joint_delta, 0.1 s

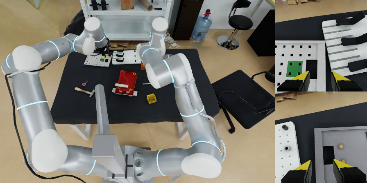R joints 53 -80 -60 77 17 49 18, 831 -187 85, 33 -2 -94, -13 -99 -2, 33. L joints -6 -55 10 67 44 41 -15, 800 201 83, 27 -6 -96, -13 -99 2, 34. Camera -115 -42 965, 55 -1 -84, 1 -100 2

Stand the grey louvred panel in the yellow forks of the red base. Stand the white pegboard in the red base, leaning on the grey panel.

R495484497485505501502499 L500500500500500500500499
